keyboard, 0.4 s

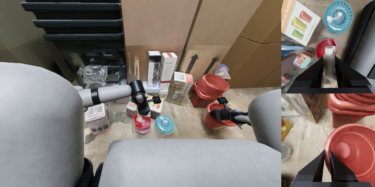R 511 556 345, -6 79 61, 100 2 7, 14. L 33 508 321, 22 97 4, 23 -1 -97, 28. Base. Camera 736, 0 72 70, 100 -1 0

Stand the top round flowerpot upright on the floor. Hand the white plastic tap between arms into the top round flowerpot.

R> d4 f11 w9 i1 l1 z19 L> a1 r1 x28
